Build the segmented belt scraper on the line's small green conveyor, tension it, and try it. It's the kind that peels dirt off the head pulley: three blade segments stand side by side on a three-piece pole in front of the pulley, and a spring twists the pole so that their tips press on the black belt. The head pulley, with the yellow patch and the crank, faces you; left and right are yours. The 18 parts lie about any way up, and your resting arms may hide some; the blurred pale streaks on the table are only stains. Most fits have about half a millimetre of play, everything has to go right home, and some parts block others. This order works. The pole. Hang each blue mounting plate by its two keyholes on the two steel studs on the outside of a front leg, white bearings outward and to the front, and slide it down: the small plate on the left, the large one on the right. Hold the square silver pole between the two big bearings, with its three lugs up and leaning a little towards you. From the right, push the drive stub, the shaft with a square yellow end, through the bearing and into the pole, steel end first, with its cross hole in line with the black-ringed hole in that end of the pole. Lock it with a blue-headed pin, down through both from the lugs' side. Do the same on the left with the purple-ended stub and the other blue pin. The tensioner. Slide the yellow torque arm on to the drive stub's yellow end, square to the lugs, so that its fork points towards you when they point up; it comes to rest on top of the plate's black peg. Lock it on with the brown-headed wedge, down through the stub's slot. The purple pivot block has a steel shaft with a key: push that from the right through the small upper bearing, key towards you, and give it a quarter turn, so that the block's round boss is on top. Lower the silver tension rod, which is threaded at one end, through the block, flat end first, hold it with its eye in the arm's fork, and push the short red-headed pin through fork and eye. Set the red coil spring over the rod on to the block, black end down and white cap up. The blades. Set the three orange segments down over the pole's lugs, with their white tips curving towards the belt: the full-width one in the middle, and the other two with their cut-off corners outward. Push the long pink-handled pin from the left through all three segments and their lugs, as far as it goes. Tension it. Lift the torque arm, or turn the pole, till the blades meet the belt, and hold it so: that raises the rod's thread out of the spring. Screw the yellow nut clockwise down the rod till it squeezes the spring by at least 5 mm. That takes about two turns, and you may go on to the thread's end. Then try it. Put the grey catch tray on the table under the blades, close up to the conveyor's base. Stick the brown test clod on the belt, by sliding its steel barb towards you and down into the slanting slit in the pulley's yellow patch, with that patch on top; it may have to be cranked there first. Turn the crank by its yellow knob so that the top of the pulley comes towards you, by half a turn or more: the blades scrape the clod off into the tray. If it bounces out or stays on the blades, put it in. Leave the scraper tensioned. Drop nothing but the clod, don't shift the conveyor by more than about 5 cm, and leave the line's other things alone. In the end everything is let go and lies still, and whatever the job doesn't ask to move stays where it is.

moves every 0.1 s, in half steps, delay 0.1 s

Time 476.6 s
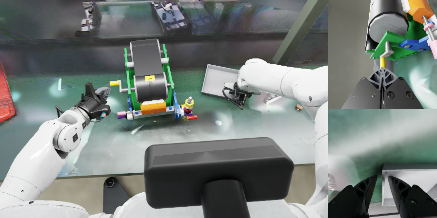C560 R582717395509594534404500526028e587603315 L449676374537533587506593463000e407633241

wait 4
R500500500500500500472
R500500500500500500472
R500500500500500500486
R502500500498500500494
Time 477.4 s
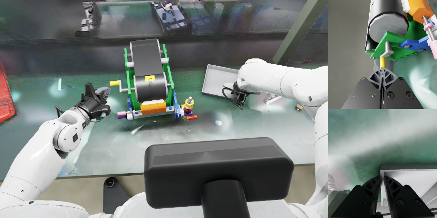C560 R582717395509594534403499526007e587603315 L449676374537533587506593463000e407633241

R500500500498500500494
R500500498500500500494
hold
hold
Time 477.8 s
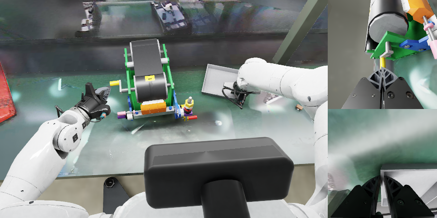C560 R582717396508594534403499526007e587603315 L449676374537533587506593463000e407633241

hold
hold
hold
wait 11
R494498471
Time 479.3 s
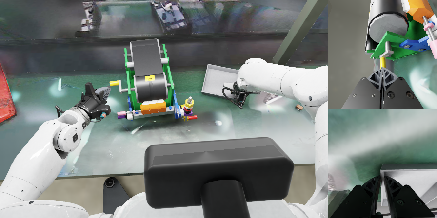C560 R582716395508594533403499526006e588602315 L449676374537533587506593463000e407633241

R486494443
R486498453
R481498456
R483496455
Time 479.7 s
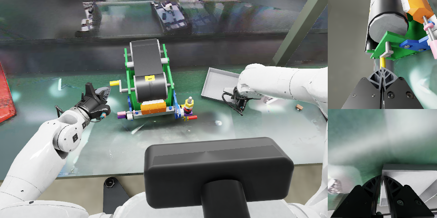C560 R581715388509594534404500526006e593598313 L449676374537533587506593463000e407633241

R482496452
R488500473
R490500477
R490498477
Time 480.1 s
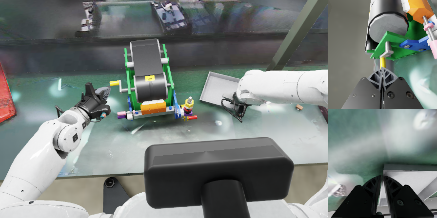C560 R579715381509594534404500526006e597594312 L449676374537533587506593463000e407633241

R490498475
R492500479
R491500483
R493500485
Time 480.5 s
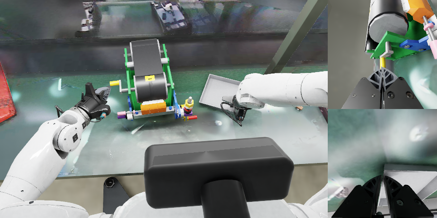C560 R578714377509594534404500526005e599593311 L449676374537533587506593463000e407633241

R493500485
R493500487
R493500487
R495500492
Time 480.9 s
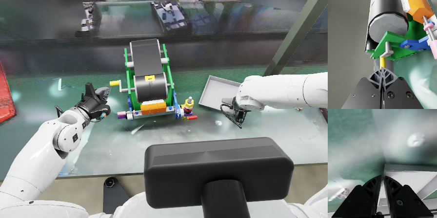C560 R577714375509594534404500526005e600592310 L449676374537533587506593463000e407633241

R496500496
R496502498
R496502498
R496502498
R496502498
R496502498
R496502498
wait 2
R499498490e506496496
R499488466498498500496e521486488
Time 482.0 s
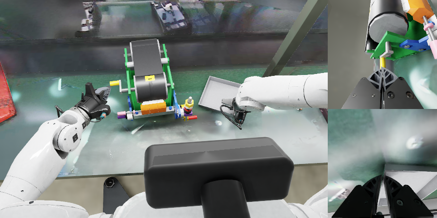C560 R577714373509594534403499526005e601591310 L449676374537533587506593463000e407633241

R501472440498498498496e540474475
R494460423500498498496e551470464
R482452424502496502496e551470460
R475452436504498504497e543474463
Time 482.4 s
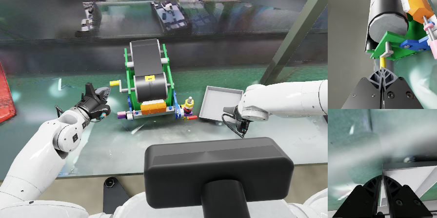C560 R576709360510594532403502524004e607588305 L449676374537533587506593463000e407633241

R481462462e528482474
R489480489e513490489
R497488508
R501492512
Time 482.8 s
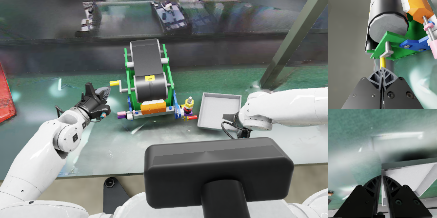C560 R573704352508594533403500523003e613585301 L449676374537533587506593463000e407633241

R501492512
R501492512
R499492512
R499492512
R499492512
R499494512
R499494512
R499494510
R499494510
R497494510
R497494508
R499494508
R499494508
R499494508
R497496508
R499496508
R499496508
R499496508
R498496506
R498496506
R498496506
R498496506
R498496506
R498498506
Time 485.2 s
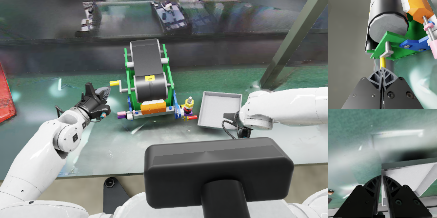C560 R573703352508594533403500524003e613585301 L449676374537533587506593463000e407633241

R500498504
hold
R491506487500494500497e496500504
R466522447502484498497e485500515
R440538391500472498497e470502528
